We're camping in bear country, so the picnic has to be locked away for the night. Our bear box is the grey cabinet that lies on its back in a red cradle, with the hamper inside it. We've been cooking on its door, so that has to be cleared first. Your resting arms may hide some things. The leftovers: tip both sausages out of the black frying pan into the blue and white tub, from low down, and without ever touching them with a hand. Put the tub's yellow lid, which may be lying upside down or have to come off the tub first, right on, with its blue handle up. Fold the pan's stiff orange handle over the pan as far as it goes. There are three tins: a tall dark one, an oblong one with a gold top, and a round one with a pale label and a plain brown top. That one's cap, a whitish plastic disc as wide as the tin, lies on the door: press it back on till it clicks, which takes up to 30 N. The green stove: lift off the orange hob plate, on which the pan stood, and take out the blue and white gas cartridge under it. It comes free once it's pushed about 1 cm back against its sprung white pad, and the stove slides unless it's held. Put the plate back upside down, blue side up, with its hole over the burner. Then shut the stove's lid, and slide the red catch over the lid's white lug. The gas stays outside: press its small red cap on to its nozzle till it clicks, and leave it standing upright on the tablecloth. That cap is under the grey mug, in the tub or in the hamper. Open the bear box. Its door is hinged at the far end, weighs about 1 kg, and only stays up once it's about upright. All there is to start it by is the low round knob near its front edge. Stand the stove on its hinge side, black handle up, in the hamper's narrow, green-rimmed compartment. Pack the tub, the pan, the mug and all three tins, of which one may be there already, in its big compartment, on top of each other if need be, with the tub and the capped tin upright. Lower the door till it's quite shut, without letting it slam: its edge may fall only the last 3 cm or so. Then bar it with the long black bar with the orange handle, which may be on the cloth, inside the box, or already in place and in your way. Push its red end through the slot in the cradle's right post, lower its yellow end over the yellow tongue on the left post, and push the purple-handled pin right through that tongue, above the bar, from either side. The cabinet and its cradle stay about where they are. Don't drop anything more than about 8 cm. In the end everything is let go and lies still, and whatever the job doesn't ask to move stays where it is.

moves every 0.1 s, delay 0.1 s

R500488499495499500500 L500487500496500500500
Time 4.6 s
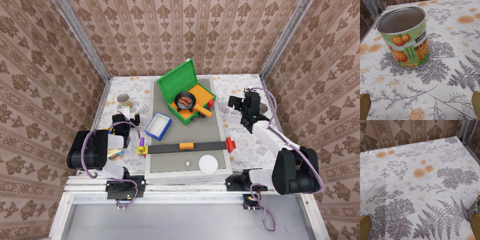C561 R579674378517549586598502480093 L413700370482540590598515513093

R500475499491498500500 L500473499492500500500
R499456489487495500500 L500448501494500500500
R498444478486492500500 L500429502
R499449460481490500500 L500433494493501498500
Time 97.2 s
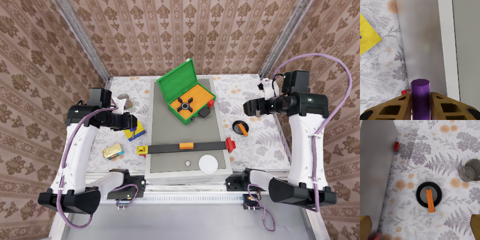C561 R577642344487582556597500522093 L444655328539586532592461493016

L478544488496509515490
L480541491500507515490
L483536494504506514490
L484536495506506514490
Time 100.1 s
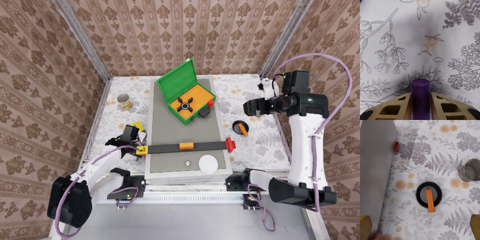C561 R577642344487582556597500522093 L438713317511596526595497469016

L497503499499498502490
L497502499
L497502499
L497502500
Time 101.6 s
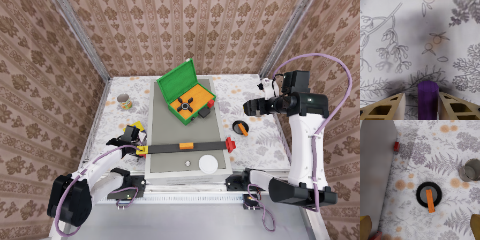C561 R577642344487582556597500522093 L438714317508596525596499471028

L501498500
L501498500
R488499493499495500500 L500488497497501500500
R476498487499490500500 L499478494495501501500
R465498480499486500492 L497464495497501500505
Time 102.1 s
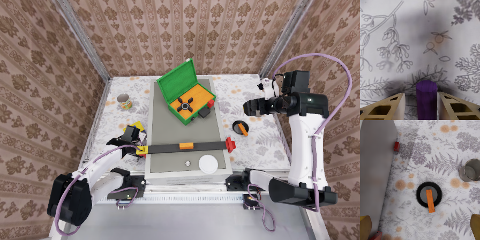C561 R576642344487582555597500524093 L437714317508597524596500471029

R459497474499484500492 L495456495500502499505
R462497472499485500495 L493456492501502499500
R465500472499486500494 L489457495501501499511
R467502473498488499494 L487458499501500499511
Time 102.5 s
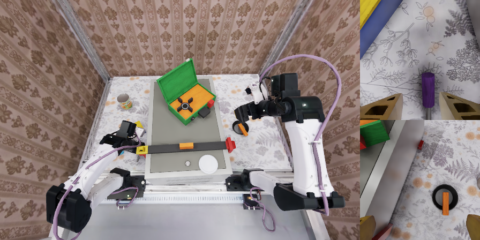C561 R563640339476582553591500542084 L436702319508595529596501471035

R467503473498488499500 L486457503502499498506
R479504480497493499500 L493467500501501497500
R481504481497493499495 L495467501502502497511
R477504480498491499495 L495464502503502496511
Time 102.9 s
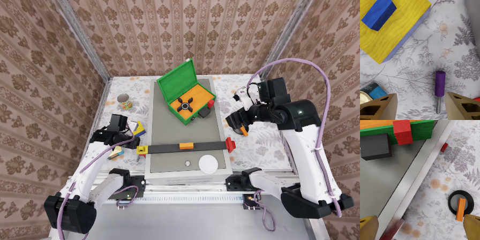C561 R552640332468582548583499556079 L432691322506594533597502476046

R469503476498487499500 L492456507505501496506
R479502481498492500500 L495465505504502496500
R483502483499493499494 L496467504502502496512
R481502483499491499494 L496468504501502496511
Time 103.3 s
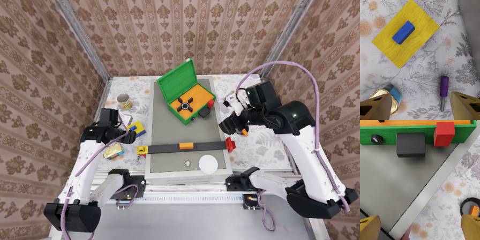C561 R542640327461582542574500568074 L428679326506592540598503479056

R475502480499487499500 L494459508503501496506
R483502485499491499500 L497467505503502496500
R483502487499491499494 L497467504503502496528
R481502488499489499494 L496466504503502496528
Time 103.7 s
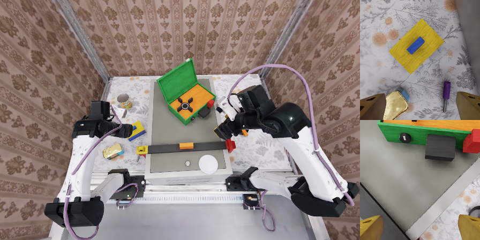C561 R535640321456582536564500577068 L425669330506590544598502482071

R476503486499486498500 L494458509504501496514
R483502491499490498500 L497468506504502496500
R483501491500489499495 L498468505504502496500
R482498490501487499495 L497467504503501496500
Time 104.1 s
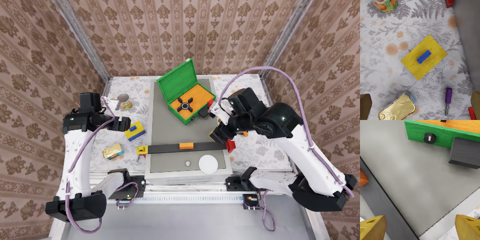C561 R529642317454584529555500584063 L422659334505587549599502485092

R477498487501483499500 L494458509505500496500
R482497490501486500500 L497467506505501496500
R479499488500483500494 L498470504504502497500
R475499484500478500494 L498470504504502497500
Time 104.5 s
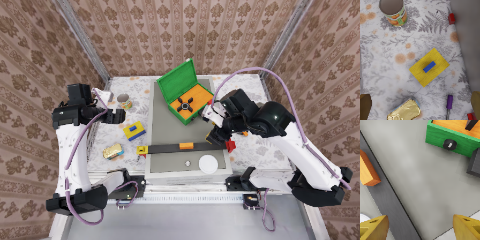C561 R524643315453585524544499590058 L419648338505584554599502488092

R468500480500473500492 L499474504504502497500
R468501479499473500494 L501483501503502497500
R477499483500479500500 L505494496500503497500
R480497485500481501494 L505495496500503497500
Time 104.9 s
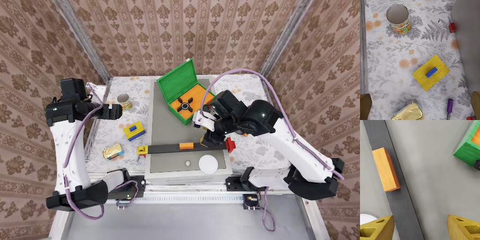C561 R516644310451586513523499597049 L417643340504582557599502490092

R483497486500483501495 L504495497500503498500
R483499485499484501500 L504494498501503498500
R485500486498486500500 L503495498501503498500
R489499488498488500500 L502497499
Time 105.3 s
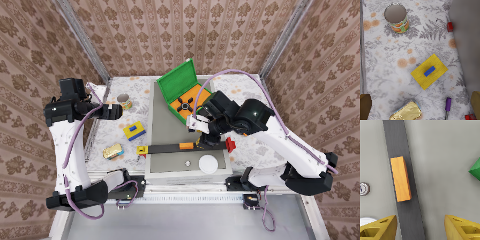C561 R511645308450586506510498600044 L418642339506582557599501489092

R490498489498490501500 L502498499
R491499488498490500500
R490499487498490500500
R490499487498490500500
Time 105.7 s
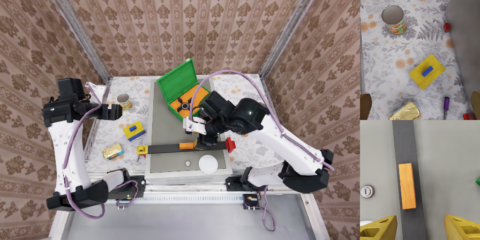C561 R508645307450587503503498600044 L418641339508582557599499487092

R492499488498491500500
R495499490498493500500
R497498491498495500500
R498498491497496500500
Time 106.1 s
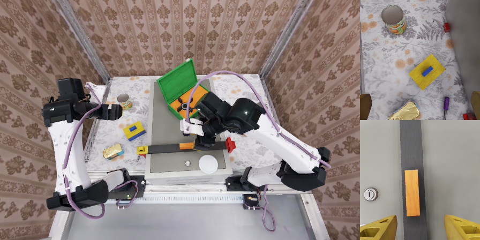C561 R506645305450587501498498600044 L418641339508582557599499487092

R498498491497496500500
R498499492497496500500
R499500493498497500500
R500500495
